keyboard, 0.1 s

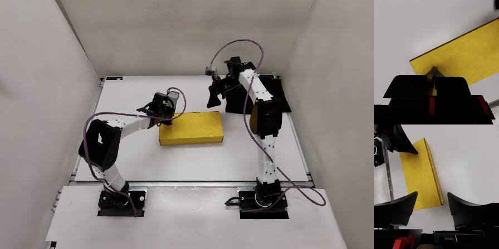R 98 785 654, -80 60 1, 23 29 93, 82. L -106 857 591, 28 72 64, 92 -1 -39, 0. Camera 946, -2 84 54, 100 2 0

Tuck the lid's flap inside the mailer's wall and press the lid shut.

R> r1 L> a1
